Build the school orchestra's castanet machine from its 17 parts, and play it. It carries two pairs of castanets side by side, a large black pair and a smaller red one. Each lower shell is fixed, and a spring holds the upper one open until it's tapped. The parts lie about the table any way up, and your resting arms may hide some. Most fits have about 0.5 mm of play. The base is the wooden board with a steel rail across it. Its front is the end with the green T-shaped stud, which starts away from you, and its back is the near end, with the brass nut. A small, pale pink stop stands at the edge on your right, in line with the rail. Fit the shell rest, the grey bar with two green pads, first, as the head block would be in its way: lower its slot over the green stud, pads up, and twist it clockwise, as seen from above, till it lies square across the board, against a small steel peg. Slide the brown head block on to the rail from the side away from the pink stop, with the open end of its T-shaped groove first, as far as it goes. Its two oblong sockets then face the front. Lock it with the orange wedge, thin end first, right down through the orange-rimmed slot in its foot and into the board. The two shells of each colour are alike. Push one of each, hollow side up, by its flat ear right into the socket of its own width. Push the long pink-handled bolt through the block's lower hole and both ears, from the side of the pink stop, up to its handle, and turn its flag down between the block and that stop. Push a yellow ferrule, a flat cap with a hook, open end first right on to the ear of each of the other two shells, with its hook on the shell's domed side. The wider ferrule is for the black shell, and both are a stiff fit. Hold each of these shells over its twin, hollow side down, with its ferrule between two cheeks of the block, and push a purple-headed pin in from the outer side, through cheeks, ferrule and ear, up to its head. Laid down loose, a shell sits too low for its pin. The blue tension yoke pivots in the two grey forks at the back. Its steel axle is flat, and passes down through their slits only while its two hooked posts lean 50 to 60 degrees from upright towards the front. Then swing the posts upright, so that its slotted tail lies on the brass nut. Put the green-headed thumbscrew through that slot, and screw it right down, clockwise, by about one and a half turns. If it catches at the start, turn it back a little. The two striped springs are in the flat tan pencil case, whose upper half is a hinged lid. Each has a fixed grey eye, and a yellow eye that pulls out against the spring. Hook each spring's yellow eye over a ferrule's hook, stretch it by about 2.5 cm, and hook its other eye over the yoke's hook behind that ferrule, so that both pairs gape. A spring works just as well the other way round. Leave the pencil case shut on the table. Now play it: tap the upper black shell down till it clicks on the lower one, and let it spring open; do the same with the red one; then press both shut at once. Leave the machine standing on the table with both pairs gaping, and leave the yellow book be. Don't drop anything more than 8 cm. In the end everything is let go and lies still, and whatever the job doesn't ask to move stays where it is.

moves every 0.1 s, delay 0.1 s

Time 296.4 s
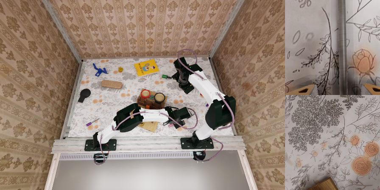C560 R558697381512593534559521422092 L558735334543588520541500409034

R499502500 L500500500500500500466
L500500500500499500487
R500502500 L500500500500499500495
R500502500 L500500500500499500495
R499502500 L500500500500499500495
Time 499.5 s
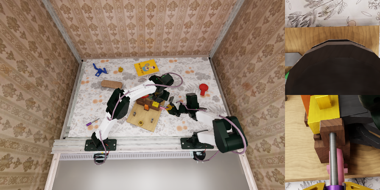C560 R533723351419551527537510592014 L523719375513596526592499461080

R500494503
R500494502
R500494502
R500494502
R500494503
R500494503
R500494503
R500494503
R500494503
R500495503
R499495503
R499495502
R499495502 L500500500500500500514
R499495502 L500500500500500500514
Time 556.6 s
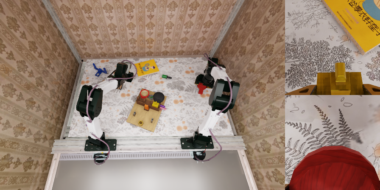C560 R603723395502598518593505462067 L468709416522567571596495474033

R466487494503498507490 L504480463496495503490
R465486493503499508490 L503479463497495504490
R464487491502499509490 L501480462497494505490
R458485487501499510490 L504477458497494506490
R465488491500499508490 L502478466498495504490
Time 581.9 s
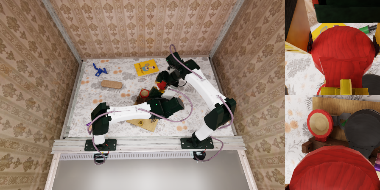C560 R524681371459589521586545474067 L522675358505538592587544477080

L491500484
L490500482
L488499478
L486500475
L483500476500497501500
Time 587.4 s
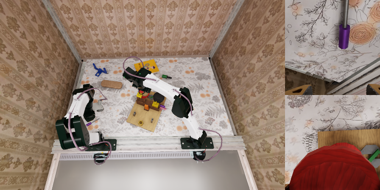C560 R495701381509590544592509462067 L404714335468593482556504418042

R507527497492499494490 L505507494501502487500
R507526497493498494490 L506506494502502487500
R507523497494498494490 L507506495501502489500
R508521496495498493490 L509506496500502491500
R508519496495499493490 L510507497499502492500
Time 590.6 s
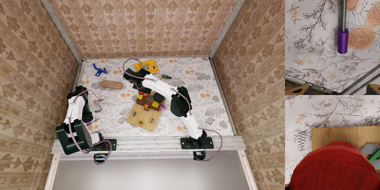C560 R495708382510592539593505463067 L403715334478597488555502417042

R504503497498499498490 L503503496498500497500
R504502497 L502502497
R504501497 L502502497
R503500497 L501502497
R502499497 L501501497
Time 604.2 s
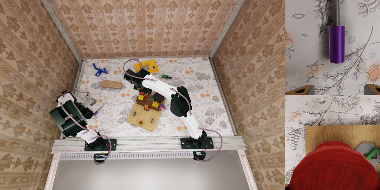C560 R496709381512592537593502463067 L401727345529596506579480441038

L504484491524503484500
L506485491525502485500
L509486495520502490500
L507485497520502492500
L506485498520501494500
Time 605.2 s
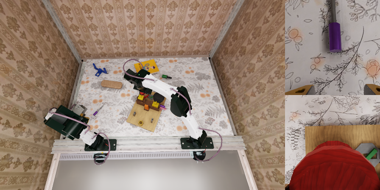C560 R496709381512592537593502463067 L397723339545577546578491438038

L503487501513499499500
L503489501510499499500
L504489501508499499500
L504490502506499499500
L504491501504499499500
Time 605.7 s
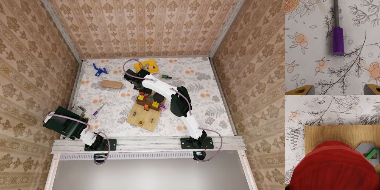C560 R496709381512592537593502463067 L397722339545572553578498438038

L504491501504499499500
L504491500504499499500
L504491500504499499500
L504491500503498498500
L504491500503498498500
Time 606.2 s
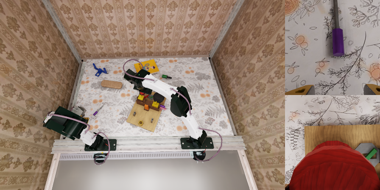C560 R496709381512592537593502463067 L397722339545571554578498437038

L504491500503498498500
L504491500503498498500
L504491500503498498500
L504491500503498498500
L504493500503499498500
L505495499
L504497499
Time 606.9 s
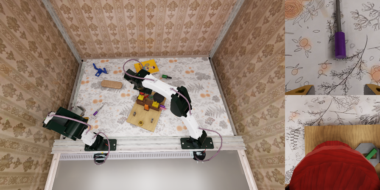C560 R496709381512592537593502463067 L397720339544570556579500438038

L503498499
L503499499
L502499499
L502499499
L502499499
L502499499
L502499499
L502499499
hold
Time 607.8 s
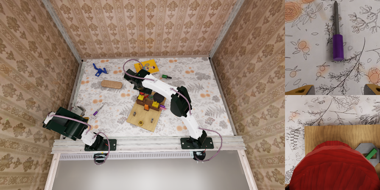C560 R496709381512592537593502463067 L398720339545569557579500438038

hold
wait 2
L502503503
L504506505
L508513512
L509519519500498502500
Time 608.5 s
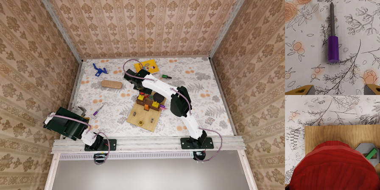C560 R496709381512592537593502463067 L400720338546568556579498438038

L509523524501498502500
L504522525501496503500
L497518524502495504500
L495516523502495504500
L494513521503496504500
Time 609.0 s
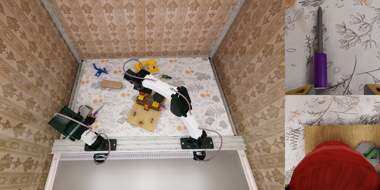C560 R496709381512592537593502463067 L407728344548569555578496437038

L495512519502497503500
L494509515502497502500
L495509514502497501500
L496509513
L498509512
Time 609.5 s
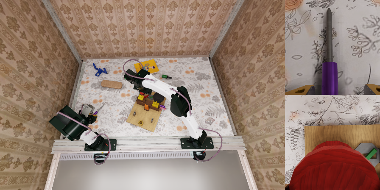C560 R496709381512592537593502463067 L407731347545569556579498439038

L498509512
L498509512
L498508511
L497507511
L496505510
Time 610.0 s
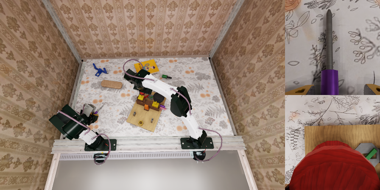C560 R496709381512592537593502463067 L408733349545569557579498439038

L497505508
L497504507
L497504507
L497504507
L497503507
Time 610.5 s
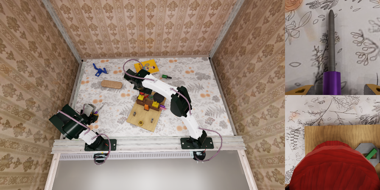C560 R496709381512592537593502463067 L408733349545569557580498440038

L497503507
L497504507
L497504507
L497504507
L497504506
L497504506
L497503506
L497502505
L497502505
L497502505
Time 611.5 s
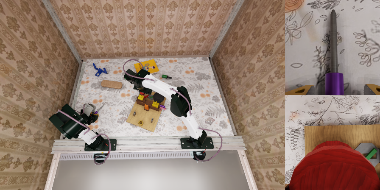C560 R496709381512592537593502463067 L408734350545569557580498440038

L498502505
L497502505
L497502505
L497502504
L497502504
L497502504
L497502505
L497502504
L498501504
L498500504
L498500504
L498500504
L498500504501500501461
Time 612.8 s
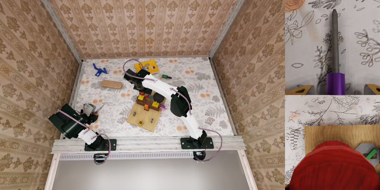C560 R496709381512592537593502463067 L408734350545569557580498440038

L498500504501500501461
L498500503501500501485
L498500503500500501487
L498501503500500501487
L498500503500500501487
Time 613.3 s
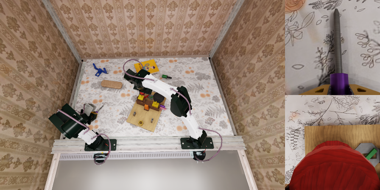C560 R496709381512592537593502463067 L408734350545569557580498440013

L497501502
L497501502
L497500502
L497500502
L497501502
L497500502
L497501502
L497501502
L497500502
L497500502
L497500502
L497500502
L497501502
L497497502
L497494502
L497487502
L498479502501500502490
L502473506505503503490
L505471509507506505490
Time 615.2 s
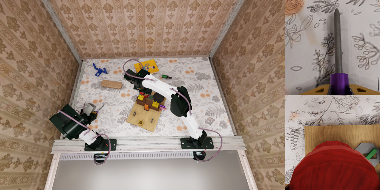C560 R496709381512592537593502463067 L408732350545569557580499440013

L514475512510511505490
L519478514514514506490
L522479516517516508490
L522480517520517509490
L523482517521518509490
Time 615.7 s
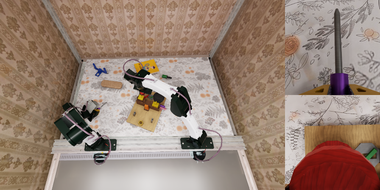C560 R496709381512592537593502463067 L415725354549565558570510429013

L523483517522518509490
L522483518523518509490
L522482519524518509490
L521481520525518509490
L522480519526518508490
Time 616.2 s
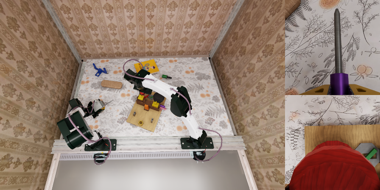C560 R496709381512592537593502463067 L426721359558557558551530420013

L522480519526518508490
L523480519526518508490
L523480519526518507490
L523481518526518506490
L522483518525518505490
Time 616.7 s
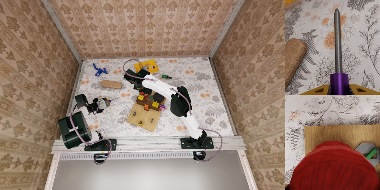C560 R496709381512592537593502463067 L436716364568547557530553421013

L522483518526518505490
L522481520526518505490
L522478521528518505490
L522475524529518504490
L521473525530518504490
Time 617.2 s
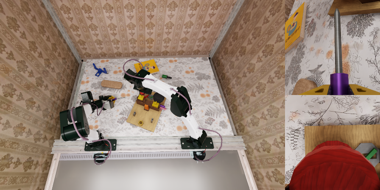C560 R496709381512592537593502463067 L445714367579538549512569429013

L522473525530518503490
L522473524530518503490
L521475522529517502490
L519477520527515501490
L515479517524513501490
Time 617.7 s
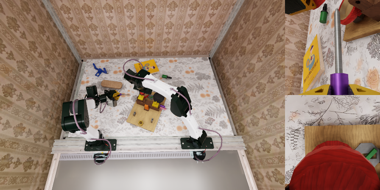C560 R496709381512592537593502463067 L454710373588527539497585447013

L513481515521511501490
L510482514519509500490
L509485512517508500490
L508487511516507500490
L507486511515506501490
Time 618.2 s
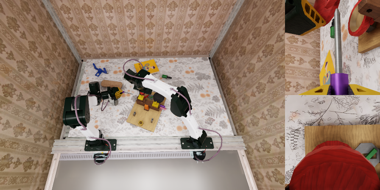C560 R496709381512592537593502463067 L459707375592521532492592461014

L507486512514506501490
L507487512514506500490
L505490510511504500490
L503492508509503500490
L502491507508502501490
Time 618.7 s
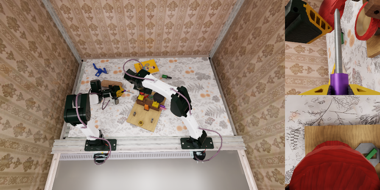C560 R496709381512592537593502463067 L461706377594519528490595469014

L501492508508501501490
L501492508507501501490
L501493507506501501490
L501493507506501501490
L501493507506501501490
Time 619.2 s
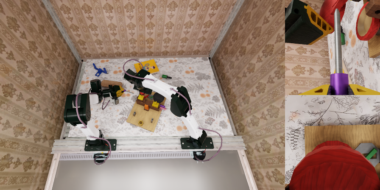C560 R496709381512592537593502463067 L461705377594518527490595471014

L501493507505501500490
L501493507505501500490
L501493507505500500490
L501493507505500500490
L501494507505500501490
L500494507504500501490
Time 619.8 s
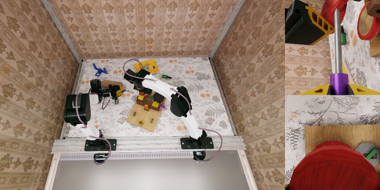C560 R496709381512592537593502463067 L461705377595518527490596473014

L500495506504500500490
L500495506504500500490
L500495506504500501490
L500495506504500501490
L500495506503500500490
L500495506503500500490
L500495506503500501490
L500495506503500501490
L500495506503500501490
L500494507504500501490
L500494507505500501490
L500495506504500500490
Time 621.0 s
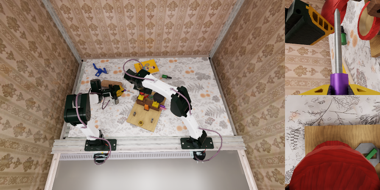C560 R496709381512592537593502463067 L461705377595518527490596473014

L500496505503500500490
L500496505503500500490
R500501501 L500496505503500500490
R500502501 L500496505503500500490
R500505501499501500490 L500496505503500500490
R500507502498501500490 L500496505503500500490
R501509502 L500497504
R500510503497500501490 L500498502
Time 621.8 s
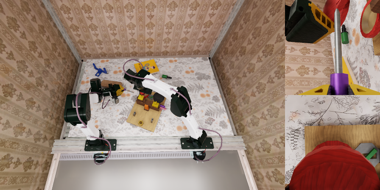C560 R496709381512592537593502463067 L461704378595517528489596475014

R500511503497500501490
R501512502496500501490
R501513501496500500490
R501513500496500500490
R501513501496500500490
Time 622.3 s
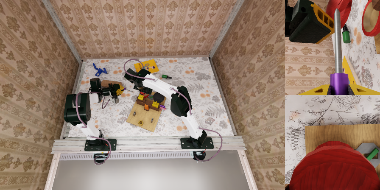C560 R496710381511593536593503463067 L461704378595517528489597476014

R501513501496500500490
R501512501497500500490
R501512501497500499490
R501511500497500499490
R501510501
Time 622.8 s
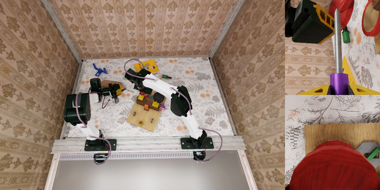C560 R496711381510593535593504463067 L461704378595517528490596476014

R501510501
R501510501
R501510501
R501510501
R501510501
R501510501
R500509500
R500509500
R499509500
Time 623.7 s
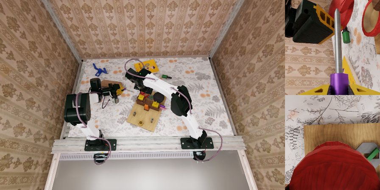C560 R497711382510594534593504462067 L461704378595517528490596476014

R499509499
R500508500
R500508500
R500509500
R500509500
R500508500
R500509500
R500508500
R500508500
R500508500
R500508500
R499509500
R499508500
R499506500
R499503500
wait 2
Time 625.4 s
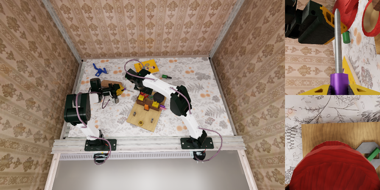C560 R497713382511594533593503463067 L461704378595517528490596476014

R499502500
R499502501
R499503501
R499504500
R499505500499500500490
R499505500
R500506500498500500490
R500507500
R500507501498500500490
R500507501
R500507500498500500490
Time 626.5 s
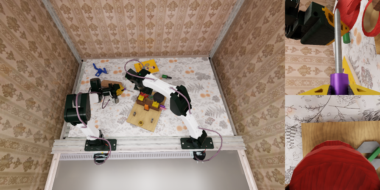C560 R497714382510594531593502462067 L461704378595517528490596476014

R500506500498500501490
R500506500
R500507500498500501490
R500507499497500500490
R500507499
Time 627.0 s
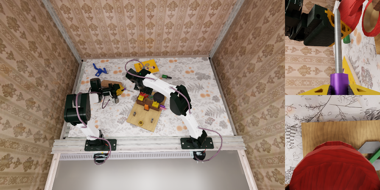C560 R496715382509595530593503462067 L461704378595517528490596476014

R500508499
R499506500498499501490
R499504500
R500504500
R501504499
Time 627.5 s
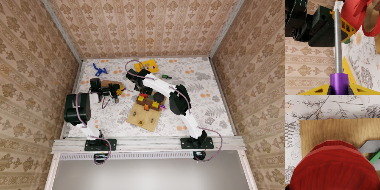C560 R496716382508596528593503463067 L461704378595517528490596476014

R501503499
R501502499
hold
hold
hold
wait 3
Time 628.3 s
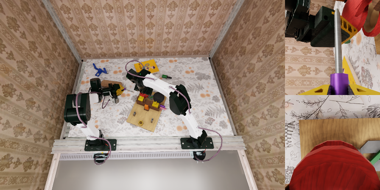C560 R496717382508596527593503463067 L461704378595517528490596476014

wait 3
R500500500 L500503500
R500500500499500500490 L499505501
R500501500 L498511501
R500502501498500501490 L497516502
R500504500 L495521502500499501490
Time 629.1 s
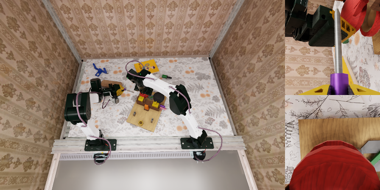C560 R496717382508596527593503463067 L461705379595517527490596475014

R499505500498500501490 L493523502
R499505500 L494516501
R499506500498500500490 L495516500
R500507500497500500490 L495514500503499501490
R500507500 L495515499
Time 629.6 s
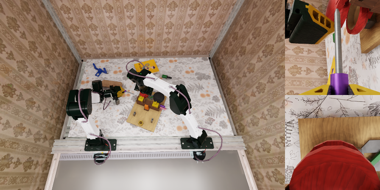C560 R496718382506597525593504463067 L461712379595518526489596473014

R499508500 L497514498
R499507500498500500490 L499512496
R499508500 L501512495
R499508500 L501511495
R499509500497500500490 L501510496
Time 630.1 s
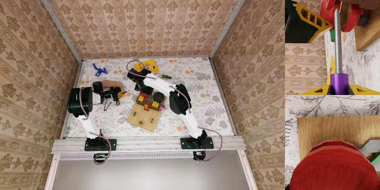C560 R496719382506597524593504462067 L461715380595518527489597476014

R500510499497500500490 L503509495498498500490
R500510499497500500490 L503508495497498500490
R499508500 L501508496497498501490
R499507500 L499507497497498501490
R499507499 L499507498497498501490
